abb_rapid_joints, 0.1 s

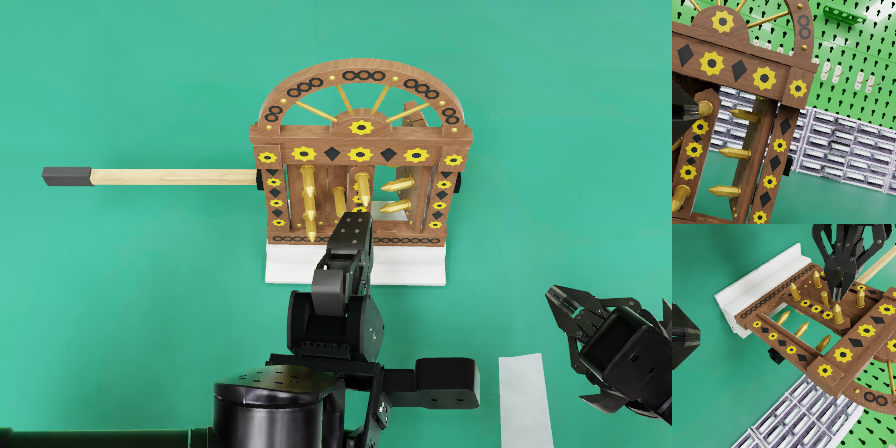R joints -50 -71 86 -132 -45 24 -27, 445 -150 170, 78 41 -46, 61 -62 49, 0. L joints -51 32 -96 -112 20 61 59, 518 39 181, 98 -18 0, -4 -25 -97, 0. Camera 140 55 832, 50 0 -86, 1 -100 0
T_ROB_R: MoveAbsJ [-50.1,-71.4,86.0,-131.8,-44.6,23.8,-27.2], vmax, fine, tool0;
T_ROB_R: g_MoveTo 0.0;
T_ROB_L: MoveAbsJ [-51.5,31.6,-96.3,-112.3,19.5,61.3,59.2], vmax, fine, tool0;
T_ROB_L: g_MoveTo 0.0;

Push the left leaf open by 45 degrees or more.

T_ROB_R: MoveAbsJ [-50.2,-77.1,84.4,-132.8,-50.9,20.2,-22.6], vmax, fine, tool0;
T_ROB_L: MoveAbsJ [-51.7,31.4,-96.4,-111.9,19.3,60.8,59.0], vmax, fine, tool0;
